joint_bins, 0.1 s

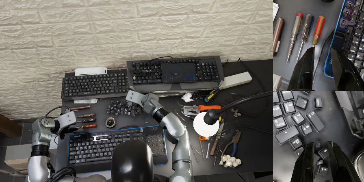R joints -98 -22 70 46 36 47 42, 406 -14 37, 33 30 -90, 90 -40 20, 17. L joints -61 99 -52 15 -43 7 -74, 276 276 97, 25 -48 -84, -94 -34 -8, 22. Camera -49 -10 1014, 48 1 -88, -2 -100 -2

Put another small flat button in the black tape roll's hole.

128 128 128 127 128 128 128 56 128 128 128 128 128 128 128 66
